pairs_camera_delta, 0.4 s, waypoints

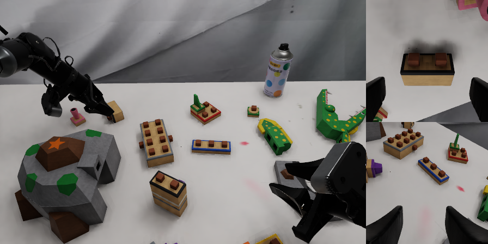R 178 99 421, -55 -9 83, 70 -60 40, 43. L -225 -53 678, 46 44 77, -53 -55 64, 88. Camera 471, -5 -73 -68

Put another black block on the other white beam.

R: position x=+0 y=+0 z=+0 grip=+1 | L: position x=+14 y=+17 z=+29 rotation rx=-0.2 ry=+0.0 rz=+0.0 grip=+1
